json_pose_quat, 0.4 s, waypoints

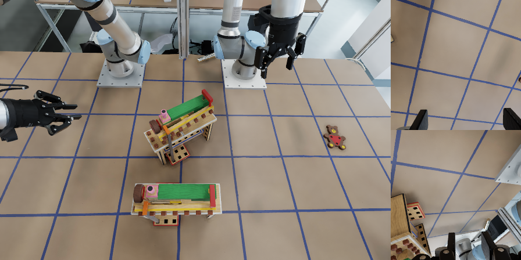R 513 -345 301, -54 47 -70, -83 -44 35, 34. L 418 311 399, 19 22 -96, -31 94 16, 86. Camera 869 24 809, -50 5 -87, 2 100 4
{"right": {"position": [0.513, -0.345, 0.301], "rotation": [0.039, -0.756, 0.528, 0.385], "gripper": 0.034}, "left": {"position": [0.418, 0.311, 0.399], "rotation": [0.112, -0.147, 0.978, 0.096], "gripper": 0.086}}

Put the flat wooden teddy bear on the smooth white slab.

{"left": {"position": [0.405, 0.481, 0.398], "rotation": [0.062, -0.060, 0.995, 0.052], "gripper": 0.085}}
